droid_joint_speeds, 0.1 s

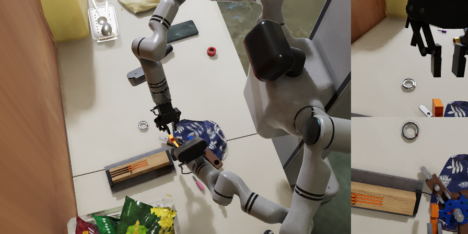R joints -96 -79 30 -66 -60 -67 -65, 334 -11 193, -13 35 -93, -94 -34 0, 19. L joints -20 -90 128 94 96 36 -131, 322 18 114, 27 -75 -61, -94 -33 0, 12. Camera 436 542 1385, -9 -44 -89, -98 21 0

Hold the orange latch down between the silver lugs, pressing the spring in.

[0.00, 0.00, 0.00, 0.00, 0.00, 0.00, 0.00, 0.72, -0.01, -0.03, 0.00, -0.02, 0.02, 0.00, -0.02, 1.00]
